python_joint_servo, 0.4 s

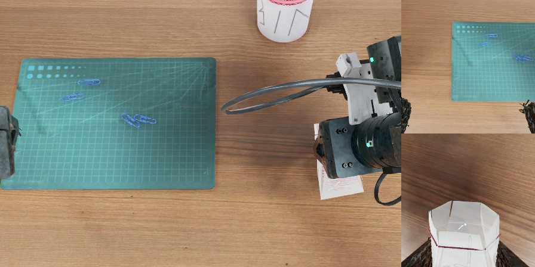R joints 14 91 46 -17 -10 3, 337 -130 60, 40 28 -87, 28 -94 -18, 48. L joints 10 52 45 -38 8 7, 277 276 200, 69 -1 -72, 1 -100 2, 92. Camera -22 7 715, 50 5 -87, 4 -100 -3
right.servo_j([0.248, 1.596, 0.808, -0.290, -0.175, 0.053])
right.gripper.move(0.048)
left.servo_j([0.171, 0.914, 0.779, -0.671, 0.138, 0.122])
left.gripper.move(0.092)

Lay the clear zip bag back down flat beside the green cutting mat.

right.servo_j([0.289, 1.711, 0.974, -0.505, 0.002, 0.263])
right.gripper.move(0.043)
left.servo_j([0.184, 0.890, 0.743, -0.658, 0.135, 0.139])
left.gripper.move(0.093)
